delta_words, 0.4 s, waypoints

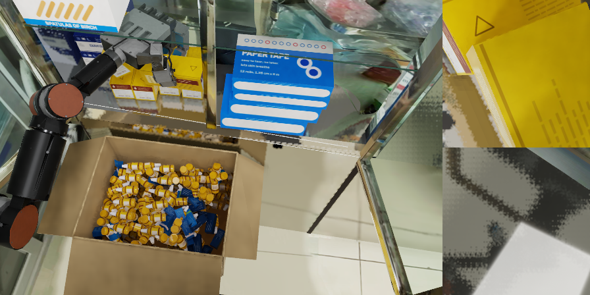R 486 586 163, 11 37 92, -3 93 -37, 140, tips -101 -34 150, -163 -199 128, -134 -218 125, -105 -236 123. L -125 707 603, 3 100 3, 5 -3 100, 44, tips -104 55 141, -107 127 140, -73 132 134, -39 134 121. Camera 866, 0 88 48, 100 0 0

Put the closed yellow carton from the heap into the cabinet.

R open 1i500500500m500499500 L right 3 up 1 away 17 tipaway 1 ccw 2 close 3t500500500m500499500r500499500
